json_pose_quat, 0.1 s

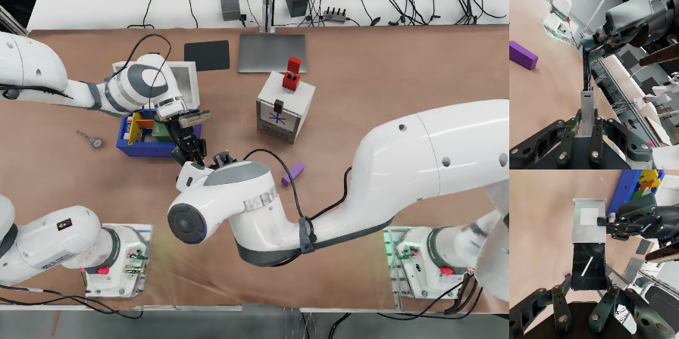R 204 101 252, 52 -13 -85, 83 33 45, 72. L 229 224 187, -80 -36 -48, -60 45 66, 25. Camera -16 32 933, 31 2 -95, 0 -100 -2
{"right": {"position": [0.204, 0.101, 0.252], "rotation": [0.257, 0.569, 0.775, 0.103], "gripper": 0.072}, "left": {"position": [0.229, 0.224, 0.187], "rotation": [0.499, 0.511, -0.691, -0.111], "gripper": 0.025}}

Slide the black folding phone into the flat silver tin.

{"right": {"position": [0.206, 0.133, 0.229], "rotation": [0.262, 0.569, 0.771, 0.111], "gripper": 0.031}, "left": {"position": [0.232, 0.223, 0.188], "rotation": [0.499, 0.512, -0.691, -0.108], "gripper": 0.000}}
